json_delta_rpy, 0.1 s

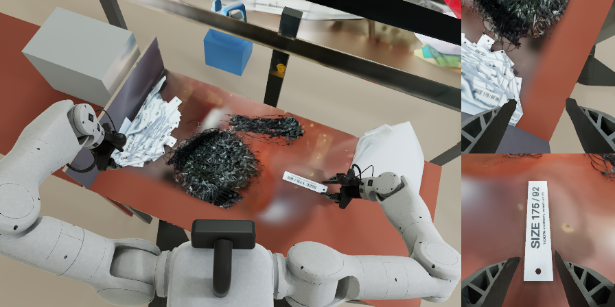R 327 -367 26, 22 61 -76, 94 -35 0, 45. L 350 337 222, 1 -17 -98, -100 -8 0, 60. Camera -26 -8 1203, 38 -1 -93, 2 -100 2

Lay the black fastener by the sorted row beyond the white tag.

{"right": {"position": {"x": 0.0, "y": 0.2, "z": 1.0}, "grip": 0.56}, "left": {"grip": 0.74}}
